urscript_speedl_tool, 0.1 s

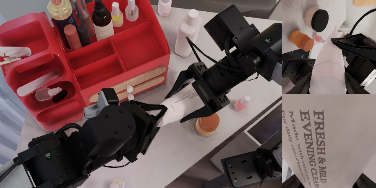R 79 646 212, -71 62 -34, 53 14 -84, 55. L 33 618 179, 66 55 50, 25 -80 54, 38. Camera 829, 0 94 35, 100 0 0

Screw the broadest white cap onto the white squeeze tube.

speedl(in_tool([-0.014, 0.004, 0.003, 0.01, -0.03, 0.00]), a=5) # right
rq_move(219) # right
speedl(in_tool([-0.004, -0.001, 0.027, 0.00, 0.00, 0.00]), a=5) # left
rq_move(255) # left
